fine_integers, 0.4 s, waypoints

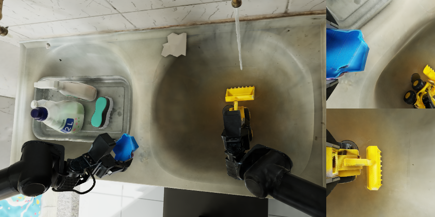R 347 -151 110, 56 3 -83, 8 -100 2, 42. L 235 207 277, 26 -24 -93, -70 -72 -1, 76. Camera 307 -202 1077, 9 32 -94, 4 -95 -32
34678,-15122,10960,-29977,-1276,-9238,4200,23548,20686,27749,27522,-11252,5149,7600

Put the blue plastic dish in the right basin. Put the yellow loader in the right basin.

34539,-15134,10805,-30001,-1278,-9167,7542,24044,19684,27821,27424,-11462,5173,3499
